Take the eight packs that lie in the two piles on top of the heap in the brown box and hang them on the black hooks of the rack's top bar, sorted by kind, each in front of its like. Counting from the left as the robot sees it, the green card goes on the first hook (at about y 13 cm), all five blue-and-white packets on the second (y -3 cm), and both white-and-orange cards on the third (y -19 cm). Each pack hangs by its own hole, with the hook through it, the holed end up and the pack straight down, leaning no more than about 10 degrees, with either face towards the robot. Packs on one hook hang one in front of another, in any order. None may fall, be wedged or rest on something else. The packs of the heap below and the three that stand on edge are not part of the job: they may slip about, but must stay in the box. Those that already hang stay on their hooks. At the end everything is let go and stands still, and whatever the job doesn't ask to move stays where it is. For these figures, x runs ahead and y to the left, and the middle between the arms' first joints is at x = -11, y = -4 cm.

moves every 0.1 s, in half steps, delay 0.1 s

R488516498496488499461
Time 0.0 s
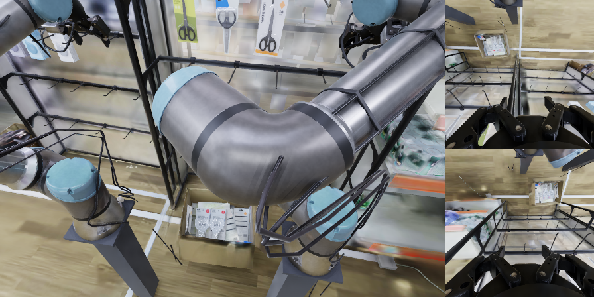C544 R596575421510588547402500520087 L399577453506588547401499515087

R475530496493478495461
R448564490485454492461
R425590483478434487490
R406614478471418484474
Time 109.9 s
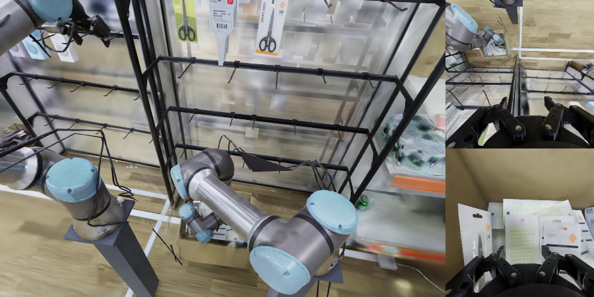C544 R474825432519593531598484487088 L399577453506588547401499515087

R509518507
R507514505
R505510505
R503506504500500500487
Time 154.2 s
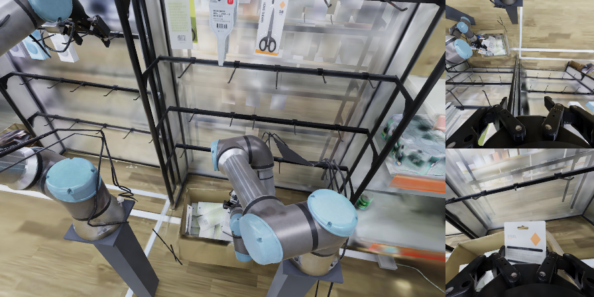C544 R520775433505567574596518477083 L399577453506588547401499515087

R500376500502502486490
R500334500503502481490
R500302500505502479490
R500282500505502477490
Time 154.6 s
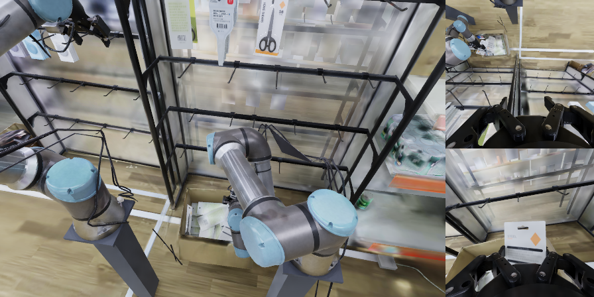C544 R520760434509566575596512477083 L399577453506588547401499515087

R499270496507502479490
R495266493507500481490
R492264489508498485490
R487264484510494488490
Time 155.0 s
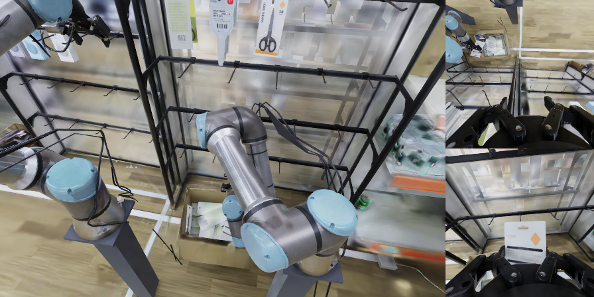C544 R519732434515562577597505477083 L399577453506588547401499515087

R485264480511492492490
R480264475512488498490
R475264471512486500490
R475266469513486504490
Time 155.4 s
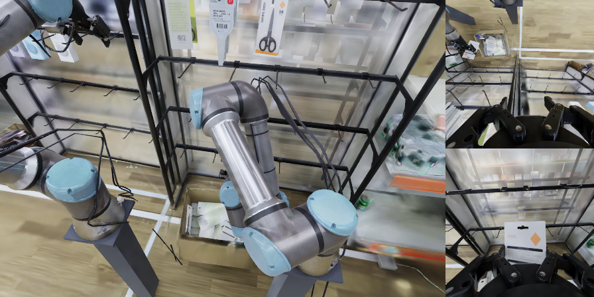C544 R517703432514558580598503480083 L399577453506588547401499515087

R473266470513484504490
R480266475513484506490
R485266478513484506490
R492266485513484506490
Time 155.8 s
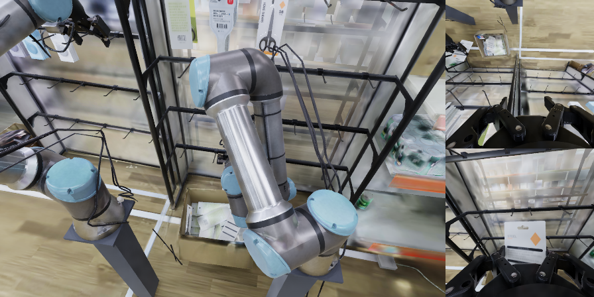C544 R514675429507554584599506487083 L399577453506588547401499515087

R501266492513486504490
R510266500513486504490
R517268507513486504490
R527268516513488504490
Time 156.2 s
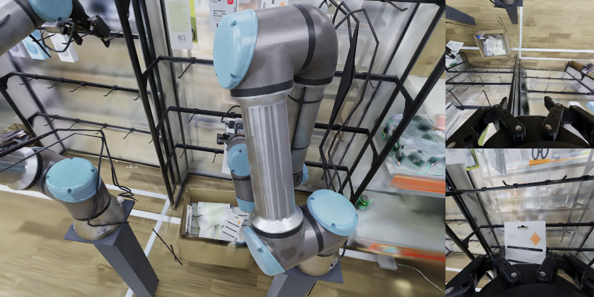C544 R514646429501549587599509494083 L399577453506588547401499515087

R532270521511488504490
R539270530511488504490
R546270537511488504490
R551272543509490503490
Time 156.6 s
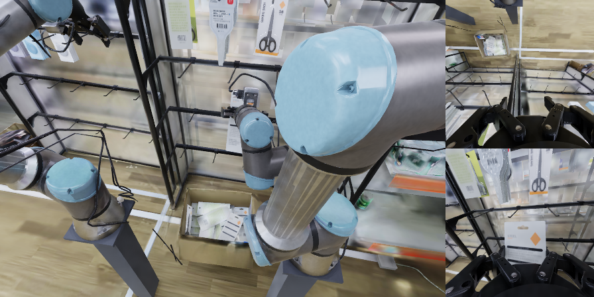C544 R518619433496545589599511499083 L399577453506588547401499515087

R556272546509490503490
R558272548509490503490
R558272550509490503490
R558282548509490503490
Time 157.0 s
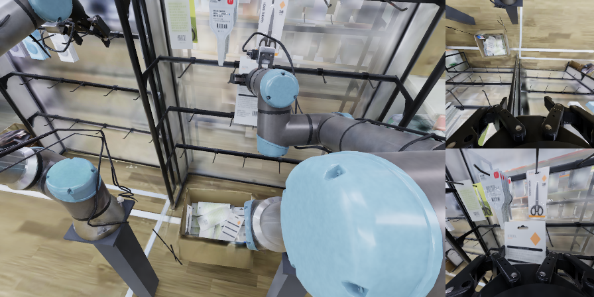C544 R524591439491542590599512504083 L399577453506588547401499515087

R556290548509492503490
R546326552507494503490
R539360559507494503490
R530402562
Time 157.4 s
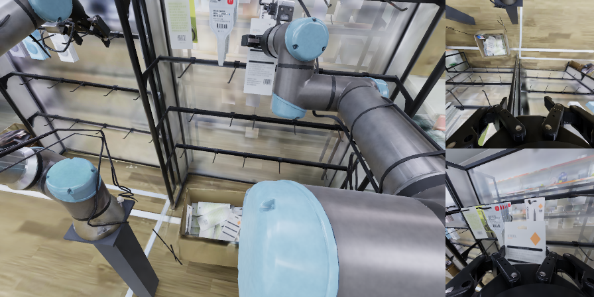C544 R531568445488539591599513508083 L399577453506588547401499515087

R522434565
R516462550
R509478535
R505490521
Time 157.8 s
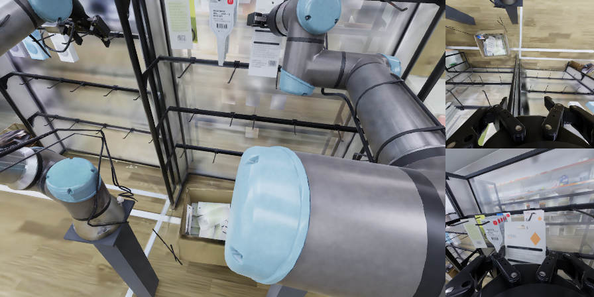C544 R533560452486538592599514509083 L399577453506588547401499515087

R502494512
R501498506
R501498504
hold
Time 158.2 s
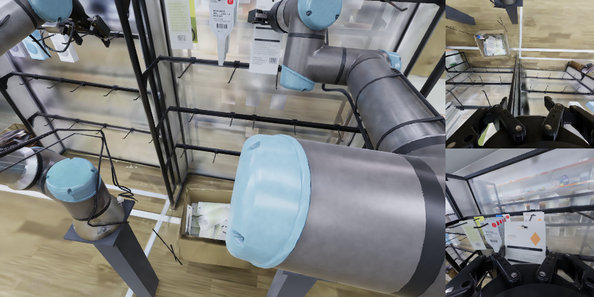C544 R533560453486538592599514509083 L399577453506588547401499515087

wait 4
R502504502
R503506508
R506508511
R506510515
R506512515
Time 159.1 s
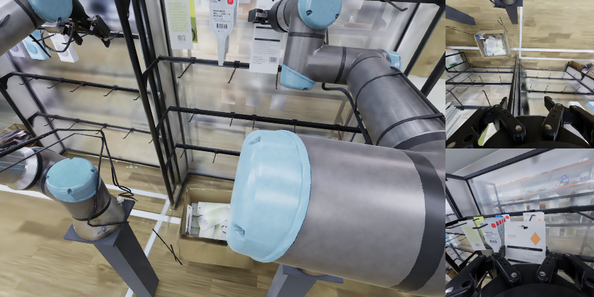C544 R534560454486538592599514509083 L399577453506588547401499515087

R505512517
R505512517
R505512517
R504510512
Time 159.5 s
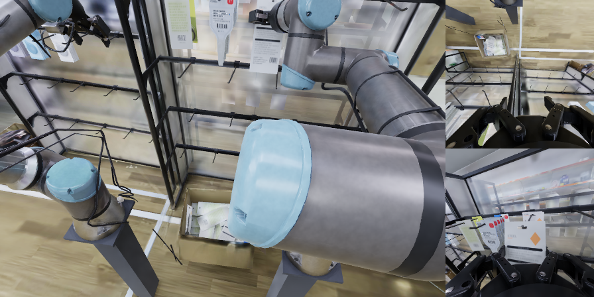C544 R534561457486538592599514509083 L399577453506588547401499515087

R503506508
R501504504
hold
hold
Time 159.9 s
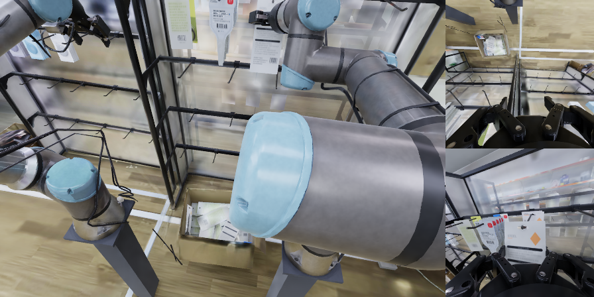C544 R535562458486538592599514509083 L399577453506588547401499515087

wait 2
R503504508506500497490
R504506516514500496490
R506508525519500495490
R507508531525500494490
R507508535529500493490
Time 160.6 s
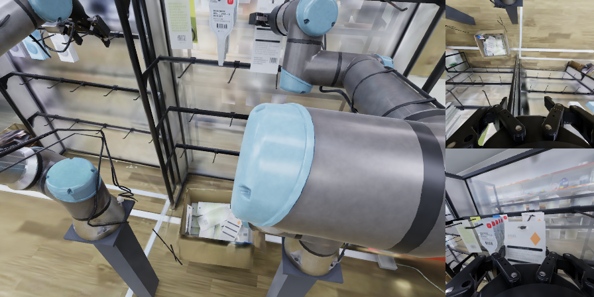C544 R535562460487532594599512510083 L399577453506588547401499515087

R508508537531500493490
R509504543531500493490
R510502549531500493490
R512500553531500493490
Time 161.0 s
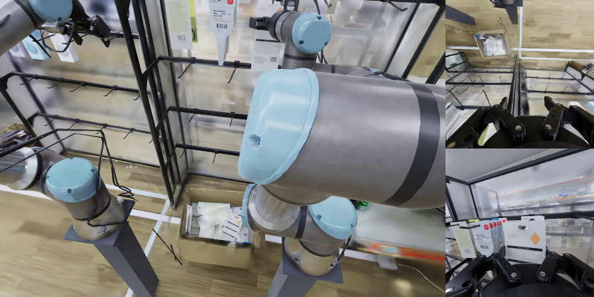C544 R536563465488520597599508511083 L399577453506588547401499515087

R513500557530500495490
R513500559526500496490
R513502559520500497490
R511500561516500498490
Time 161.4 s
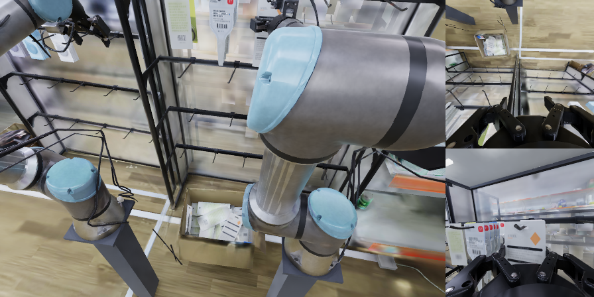C544 R538563472488509599599504512083 L399577453506588547401499515087

R511500561512500498490
R511500559510500498490
R512500555510500498490
R508498541506500499490
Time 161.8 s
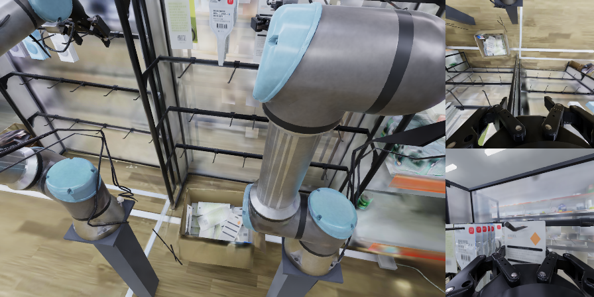C544 R539563479488504599599503512083 L399577453506588547401499515087

R506498527
R504498516
R501498508
R501498504
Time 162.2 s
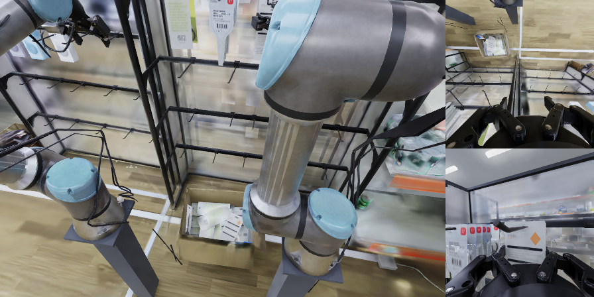C544 R540563482488503599599502512083 L399577453506588547401499515087

hold
hold
hold
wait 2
R500500498500500500514
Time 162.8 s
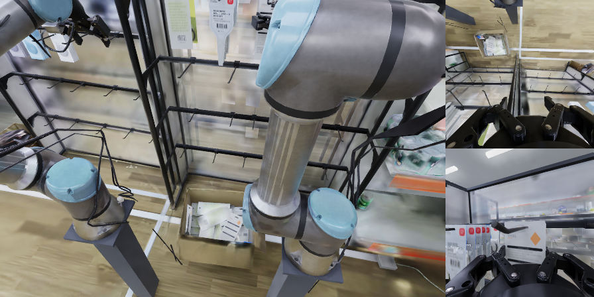C544 R540563482488503599599502512083 L399577453506588547401499515087

R500500498500500500505
R500500498500500500505
R500500498500500500505
hold
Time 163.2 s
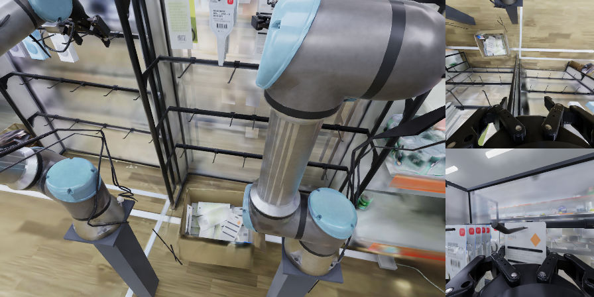C544 R540563482488503599599502512087 L399577453506588547401499515087

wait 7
R504500483
R505500467
R506500445
R507500426
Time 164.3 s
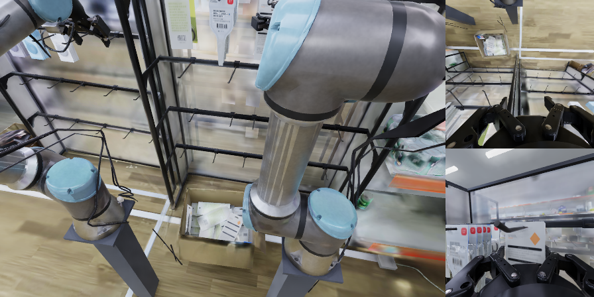C544 R540563480488503599599502512087 L399577453506588547401499515087

R499504399
R491508376
R480520343
R470530318
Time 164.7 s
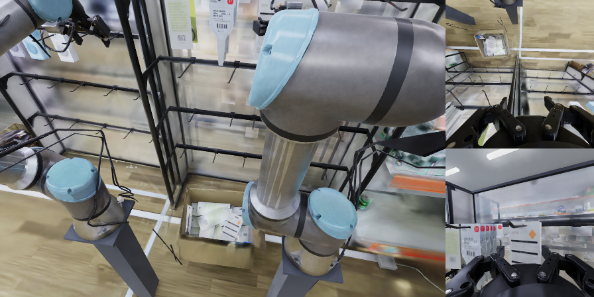C544 R540564467488503599599503512087 L399577453506588547401499515087

R458564316494502499500
R446598322488504500500
R437640356480508499500
R430672387472510500500
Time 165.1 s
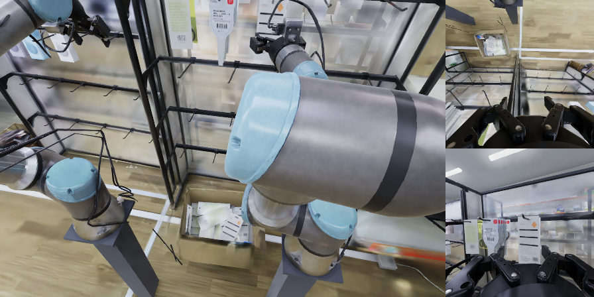C544 R534572445489506599599503511087 L399577453506588547401499515087

R428694414468512501500
R425706431466512501500
R426716441464512502500
R427720446464512500500
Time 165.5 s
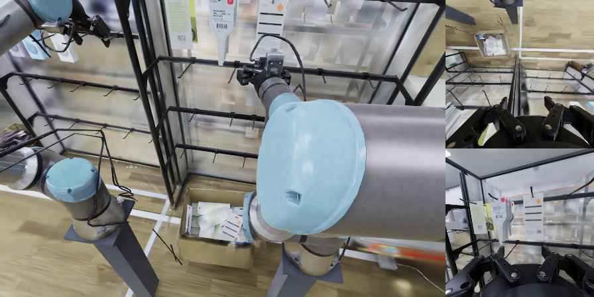C544 R526595436494519598600505506087 L399577453506588547401499515087

R434722451462512500500
R439724457462514500500
R448728463462514500500
R457730468462514500500
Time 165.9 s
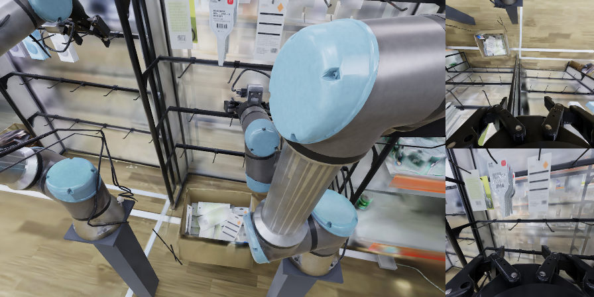C544 R518622431499535594600506499087 L399577453506588547401499515087

R468732477462514500500
R477734483462514500500
R487734494460514500500
R496736499460516502500
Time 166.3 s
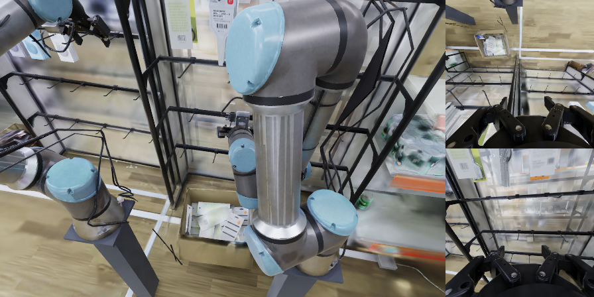C544 R514650428504550587600505493087 L399577453506588547401499515087

R505736507460516502500
R512736510460516502500
R519736515460514502500
R521738517460514502500
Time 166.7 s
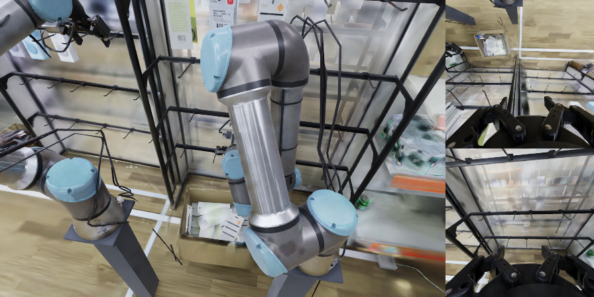C544 R514678430509564577599504485087 L399577453506588547401499515087

R521738515460514502500
R520738513462514504500
R519738507463514508500
R518738501465516511500
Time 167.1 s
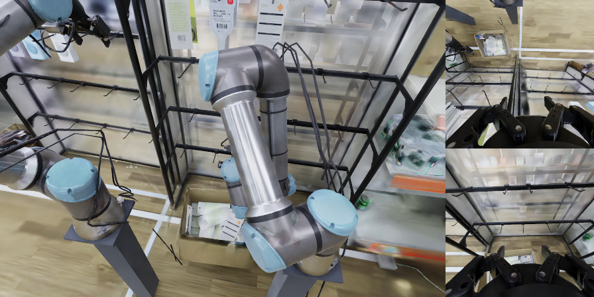C544 R517706432512575565598503479087 L399577453506588547401499515087

R515738494468516515500
R512738486470516519500
R509736478475516522500
R508736471478516526500
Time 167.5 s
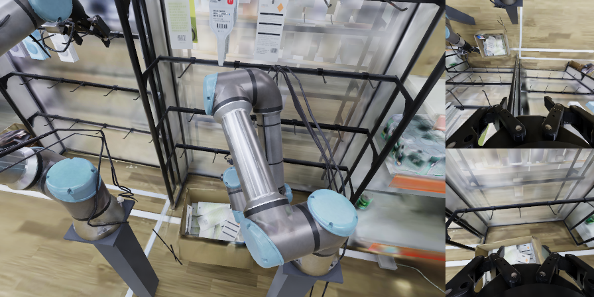C544 R518735431510584553596506472087 L399577453506588547401499515087

R505734467480516527500
R504734463482516529500
R500734464484516529500
R498734464486514526500
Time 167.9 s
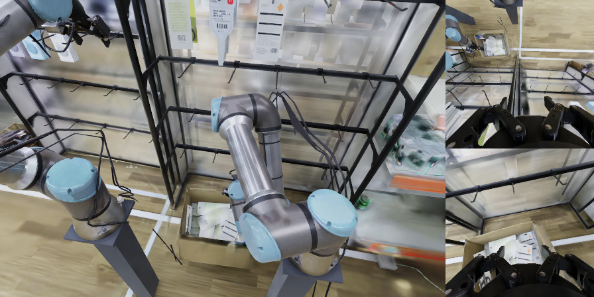C544 R519763428504589546593514465087 L399577453506588547401499515087

R495734466487512522500
R491734467491510518500
R490722471492508513500
R486710474493506509500
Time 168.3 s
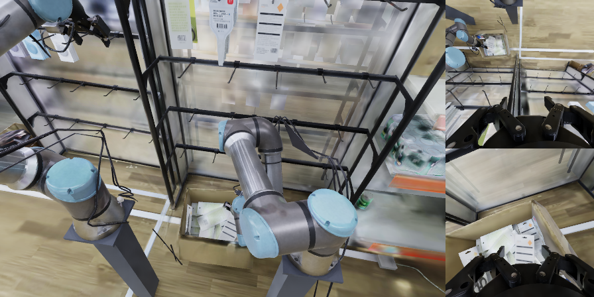C544 R518791424498591541589520460087 L399577453506588547401499515087

R489670479497504507500
R489636483
R492590489
R495556493
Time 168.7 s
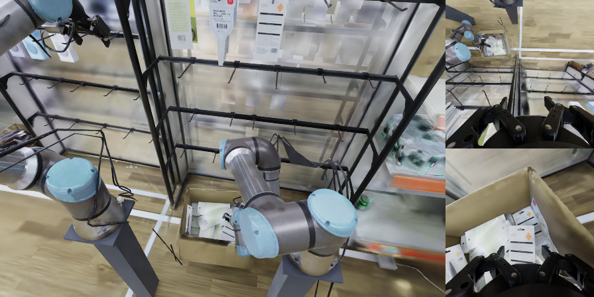C544 R517811422496591540588522458087 L399577453506588547401499515087

R497530494
R497516496
R497508496
R498504498
